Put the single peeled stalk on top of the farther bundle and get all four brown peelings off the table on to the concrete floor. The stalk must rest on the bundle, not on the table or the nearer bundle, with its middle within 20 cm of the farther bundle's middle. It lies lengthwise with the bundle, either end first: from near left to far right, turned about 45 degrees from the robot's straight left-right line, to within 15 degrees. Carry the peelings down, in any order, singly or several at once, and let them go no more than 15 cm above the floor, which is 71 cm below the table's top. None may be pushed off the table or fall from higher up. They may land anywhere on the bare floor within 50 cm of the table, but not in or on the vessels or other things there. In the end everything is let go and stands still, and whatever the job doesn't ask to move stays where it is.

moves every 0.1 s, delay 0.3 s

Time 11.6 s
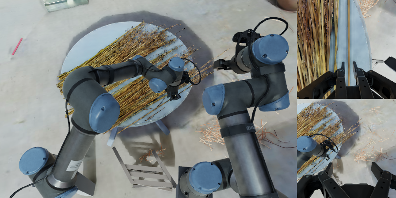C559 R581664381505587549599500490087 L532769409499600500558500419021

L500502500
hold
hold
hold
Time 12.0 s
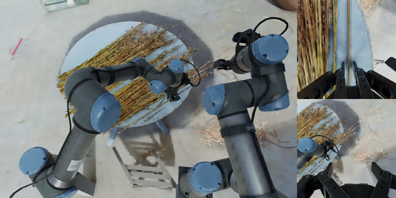C559 R581664381505587549599500490087 L532771409499600500558500419021

hold
L499501499500500500479
L500501499500500500479
L500501499500500500479
L499498499499500500495
L500493500500500500495
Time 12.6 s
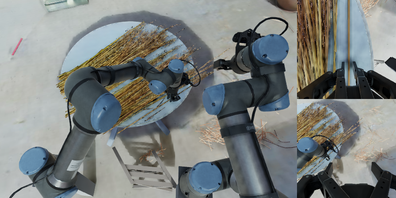C559 R581664381505587549599500490087 L532771409499600500558500419021

L500489500500500500495
L501478502
L501471501
L501470501
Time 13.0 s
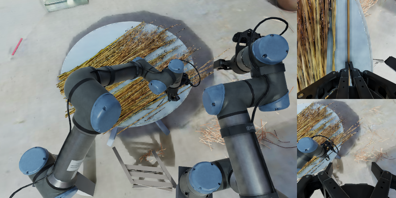C559 R581664381505587549599500490087 L532771408499600499558500419004

L501475501
L501485501
L501492500
L500496500
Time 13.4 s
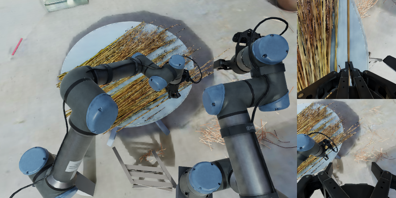C559 R581664381505587549599500490087 L532763409499600500558500419004

L500497500
L500497501
hold
hold
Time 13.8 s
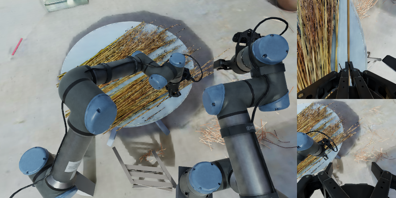C559 R581664381505587549599500490087 L532760409499600500558500419004

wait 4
R500500500500500500460 L497496504
R500500500500500500460 L493492508
R500500500500500500460 L481483519
R500500500500500500460 L473477528
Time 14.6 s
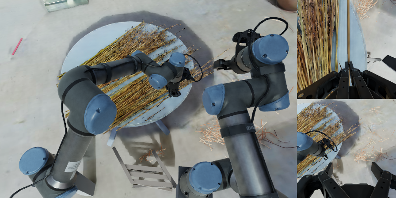C559 R581664381505587549599500490086 L532760409499600500558500419004

R497505499500501500465 L460476541
R493511499499502501477 L453479548500499500496
R484526497497505502492 L446489555500498500495
R478537496496507502500 L446496555499497500495
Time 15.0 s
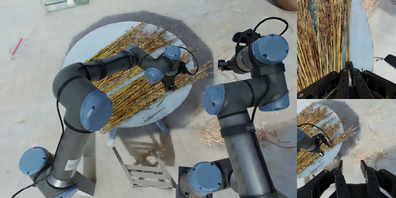C559 R581664381505587549599500490036 L525753417500600500558500419004

R469552494493512503500 L446501556
R465559493491515505500 L446502555499497500496
R461565492489519506500 L446503555
R461566492489520506500 L446503555500497500496
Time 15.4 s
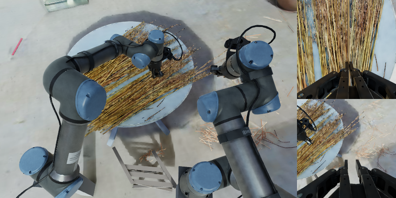C559 R574674380506589545598502483021 L506749437500600500560500420004

R461566493488521506500 L446503555499498500496
R461566493487522507500 L445504555499497500496
R460566492487522508500 L446503556
R460566492487522507500 L446504555500498500496
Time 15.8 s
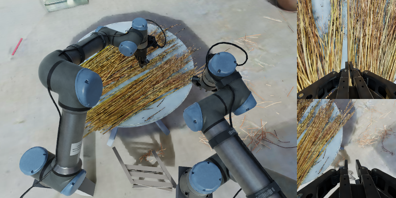C559 R561697378509594532591505460021 L487748457500600500563500422004

R460565492488520507500 L450512552
R460565492489519506500 L452521549
R461565492491517505500 L464528536
R461565492492515504500 L474529525
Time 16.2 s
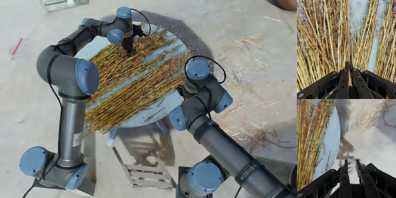C559 R546722375506599514576505435021 L467749478500600501565500424004

R466558494494509503500 L487523512
R470550494497504501500 L492515508
R480534496 L497508502
R487522497 L499505501
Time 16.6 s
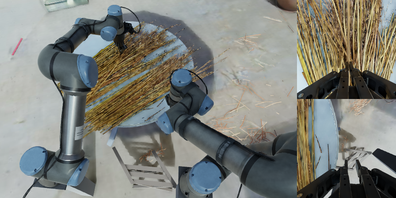C559 R533742373501600503562501422021 L455756490500600500565500424004

R495509499 L500503500
R498504499 L500503499
L500504499
L500504499
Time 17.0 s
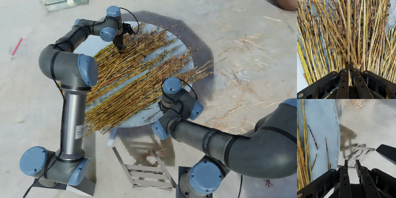C559 R524757371500600500559500419021 L453759493500600501565500424004

L500503499
hold
hold
hold
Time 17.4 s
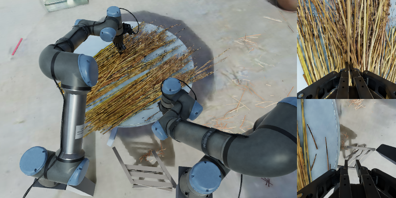C559 R524757371500600500559500419021 L453760493500600500565500424004

R497501504 L500500500500500500526
R494501508 L500500500500500500526
R486502519 L500493500500500500526
R480503527 L500486500500500500514
R476504533 L496467497
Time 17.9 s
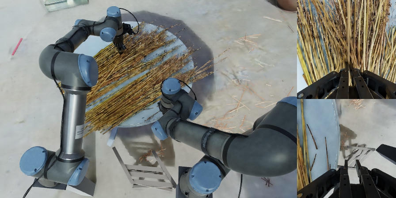C559 R524758371500600500559500419021 L453760493500600500565500424010

R476504533 L492451495
R482503525 L484444488
R488502517 L479447484
R495501507 L481461485
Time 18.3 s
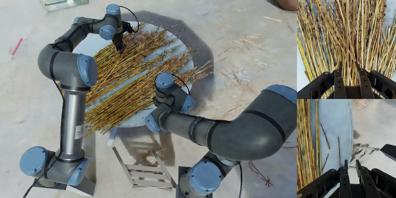C559 R517759381500600500559500419021 L452753492500600499565500424030

R498500504 L487473490
L495488496
L498493498
L500498500
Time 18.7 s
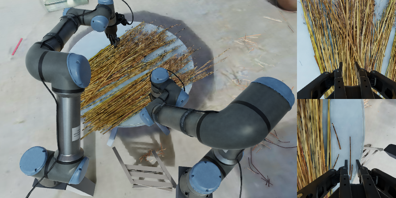C559 R513760386500600500559500419021 L446737487500600500565500424030

L500498500
L500498500
hold
hold
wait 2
